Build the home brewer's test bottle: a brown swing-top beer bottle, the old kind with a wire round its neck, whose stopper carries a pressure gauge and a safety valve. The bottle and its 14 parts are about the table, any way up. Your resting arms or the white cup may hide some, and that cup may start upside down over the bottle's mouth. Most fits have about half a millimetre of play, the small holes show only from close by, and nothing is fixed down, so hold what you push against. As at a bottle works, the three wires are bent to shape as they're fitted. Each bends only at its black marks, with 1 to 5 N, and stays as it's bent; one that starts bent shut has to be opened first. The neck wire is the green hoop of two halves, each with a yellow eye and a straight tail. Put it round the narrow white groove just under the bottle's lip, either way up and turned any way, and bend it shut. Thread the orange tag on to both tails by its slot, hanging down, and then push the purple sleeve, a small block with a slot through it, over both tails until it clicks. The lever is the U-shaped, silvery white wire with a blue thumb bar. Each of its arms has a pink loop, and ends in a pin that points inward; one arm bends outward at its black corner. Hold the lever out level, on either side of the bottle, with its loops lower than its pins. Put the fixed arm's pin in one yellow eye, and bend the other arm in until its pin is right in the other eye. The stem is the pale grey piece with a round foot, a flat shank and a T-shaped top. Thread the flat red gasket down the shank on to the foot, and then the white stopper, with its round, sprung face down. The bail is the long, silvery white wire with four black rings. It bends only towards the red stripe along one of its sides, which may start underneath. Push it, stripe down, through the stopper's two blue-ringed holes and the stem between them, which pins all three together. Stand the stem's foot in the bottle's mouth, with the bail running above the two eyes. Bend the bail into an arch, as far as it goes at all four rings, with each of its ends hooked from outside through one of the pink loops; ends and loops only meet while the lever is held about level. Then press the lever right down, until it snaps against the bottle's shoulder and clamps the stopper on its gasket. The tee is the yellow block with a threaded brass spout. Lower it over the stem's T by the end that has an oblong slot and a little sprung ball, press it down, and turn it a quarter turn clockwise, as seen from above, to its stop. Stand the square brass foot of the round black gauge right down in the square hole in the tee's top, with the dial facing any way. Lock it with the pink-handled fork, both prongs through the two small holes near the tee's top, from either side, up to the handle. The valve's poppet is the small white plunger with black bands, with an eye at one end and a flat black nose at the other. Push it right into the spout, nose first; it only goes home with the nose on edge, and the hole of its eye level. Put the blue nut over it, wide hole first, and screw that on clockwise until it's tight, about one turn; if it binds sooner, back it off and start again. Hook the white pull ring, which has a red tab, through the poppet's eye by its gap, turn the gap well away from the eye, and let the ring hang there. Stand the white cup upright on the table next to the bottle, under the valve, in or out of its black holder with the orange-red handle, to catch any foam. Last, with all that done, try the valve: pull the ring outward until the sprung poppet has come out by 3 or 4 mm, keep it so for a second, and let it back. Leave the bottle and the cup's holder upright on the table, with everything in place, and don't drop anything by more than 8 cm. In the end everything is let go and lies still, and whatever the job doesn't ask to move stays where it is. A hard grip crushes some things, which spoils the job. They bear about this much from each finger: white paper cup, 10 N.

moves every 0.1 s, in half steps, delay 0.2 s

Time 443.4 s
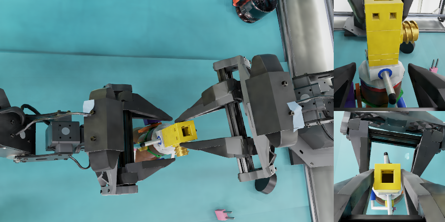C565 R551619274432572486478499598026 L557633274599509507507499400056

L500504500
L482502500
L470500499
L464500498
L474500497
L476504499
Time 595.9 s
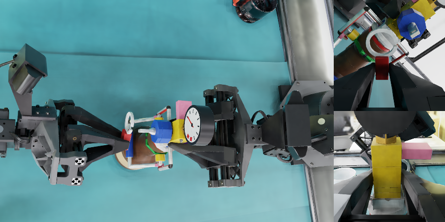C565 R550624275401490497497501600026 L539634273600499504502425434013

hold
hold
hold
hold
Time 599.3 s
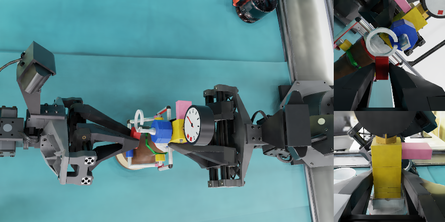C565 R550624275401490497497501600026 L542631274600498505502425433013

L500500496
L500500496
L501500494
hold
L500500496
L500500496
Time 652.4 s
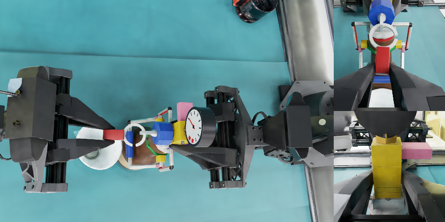C565 R551624274401490497496501600025 L533630273597524502502500400013

R498500504 L521512510
L521510510
L515504510
L515502510
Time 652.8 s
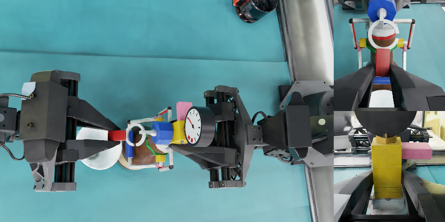C565 R551624274401490497497501600025 L536633274597525502502500400012

L517500510
L515500510
L515498510
L517496510
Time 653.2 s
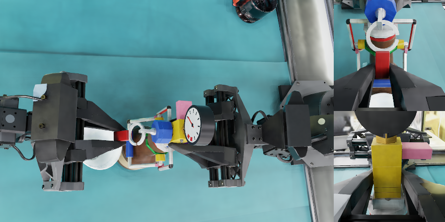C565 R551624275401490497497501600025 L538634274597525502502500400012

L517496510
L513494509
L507494509
L503494510
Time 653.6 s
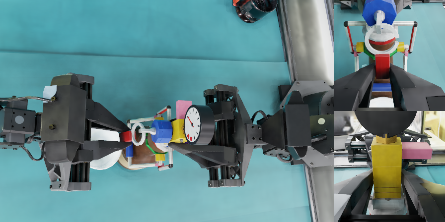C565 R551624275401490497497501600025 L541635274597525502502500400012

L503494510
L503494510
L503492510
L503494508
L501494508
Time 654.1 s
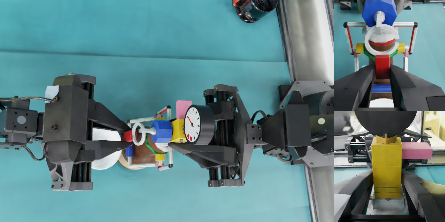C565 R551624275401490497497501600025 L541635274597525502502500400012

L501494508
L502494504
L500496502
L500496500
hold
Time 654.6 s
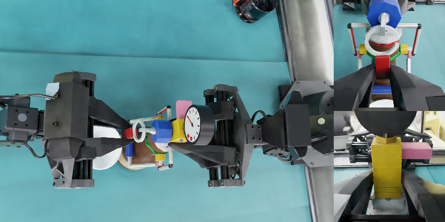C565 R551624275401490497497501600025 L541634275597525503503500400012

hold
L500498500500500500519
L500498500500500500519
L498500498500500500514
L497502492
L499502490
L499502492
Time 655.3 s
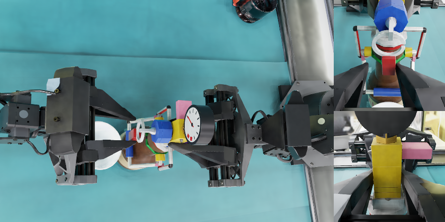C565 R551624275401490497497501600025 L542634276597524504504499400029

L497504492
L499502494
L499502494
hold
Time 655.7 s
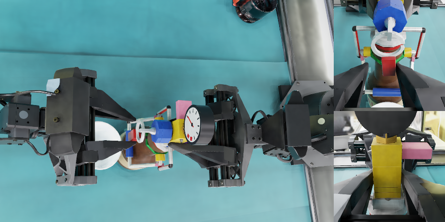C565 R551624275401490497497501600025 L542634276597524504504499400029

hold
hold
hold
R500500500500500500515 L486498500
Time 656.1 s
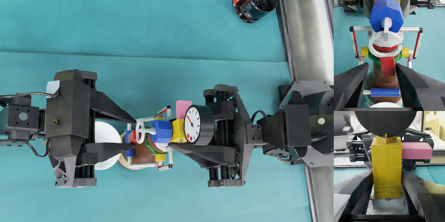C565 R551624275401490497497501600025 L542634275597524503503499400029

R500500500500500500515 L472494501
R510500499500500500513 L458488497
R520500502 L450488499
R530500501 L438488499
R534494500 L430488498
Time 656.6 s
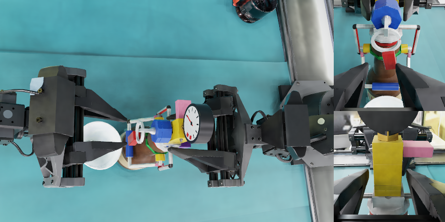C565 R551625275400491497497500600039 L537631275597523503503500400029

R542494499 L426488498
R548494499 L426488498
R536494498 L452498499
R540496500 L478506500
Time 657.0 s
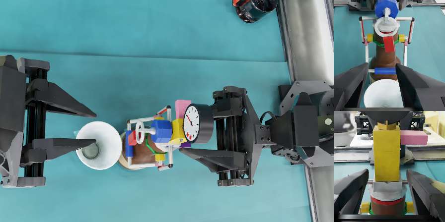C565 R557626275400491497497501600040 L523627275597522503503500400029

R546500503 L494512501
R548498503 L500512500
R534496500 L500512500
R528496499 L502512500
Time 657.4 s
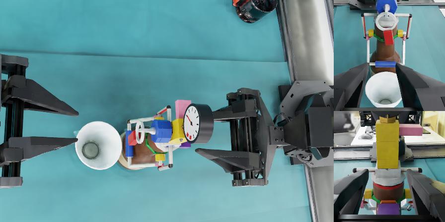C565 R563626275400491497497501600040 L520626275597522503503499400029

R526498501 L502510500
R526498501 L500508500
R524500501
R524498501
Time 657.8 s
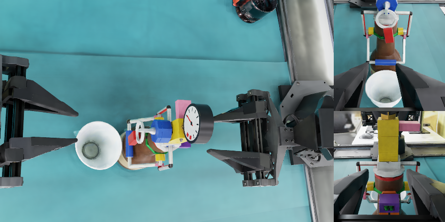C565 R568627276401490497497501600040 L520627275597524503503499400029

R524498501
R522498500
R518500500
R514500500
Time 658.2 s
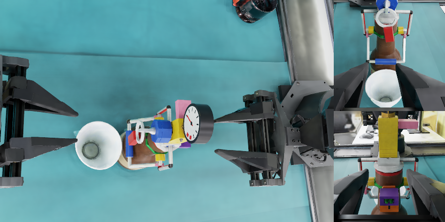C565 R571627276401490497497501600040 L520628275597524503504499400029

R510498499
R506498501
R506498501
R504500500
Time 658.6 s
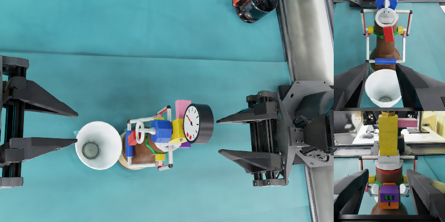C565 R572627276401490497497501600040 L520628275597524503503499400029

R504500500
R504500500
hold
hold
hold
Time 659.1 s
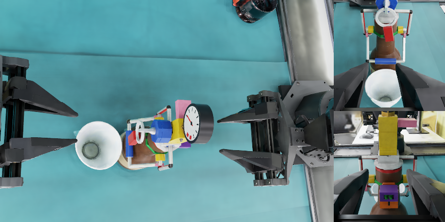C565 R573627276401490497497501600040 L520628275597524503503499400029

hold
hold
hold
hold
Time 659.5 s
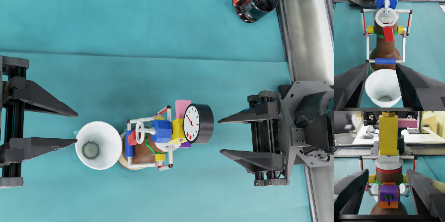C565 R573627276401490497497501600040 L520628275597524503503499400029

hold
hold
hold
hold
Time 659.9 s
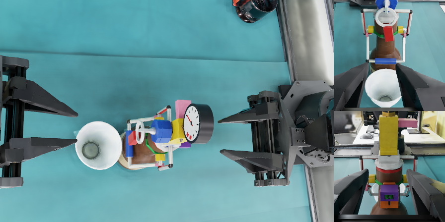C565 R573627276401490497497501600040 L520628275597524503503499400029

hold
hold
hold
hold
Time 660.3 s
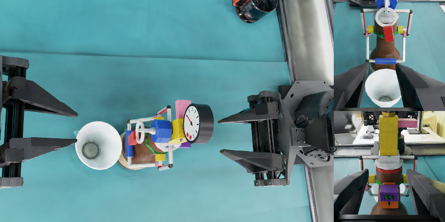C565 R573627276401490497497501600040 L520628275597524503503499400029

done
